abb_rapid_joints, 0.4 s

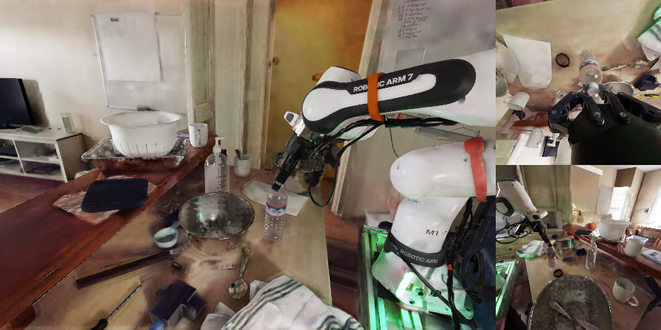R joints -42 -63 52 -169 65 128 -44, 369 17 190, 38 2 -93, -5 100 -1, 34. Camera 214 636 505, 35 -86 -38, -92 -39 4
MoveAbsJ [-41.6,-63.1,52.3,-168.9,64.5,128.3,-43.6], vmax, fine, tool0;
g_MoveTo 34.0;

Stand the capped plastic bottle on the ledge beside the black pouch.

MoveAbsJ [-41.4,-64.4,52.2,-169.3,64.6,127.2,-43.4], vmax, fine, tool0;
g_MoveTo 0.0;
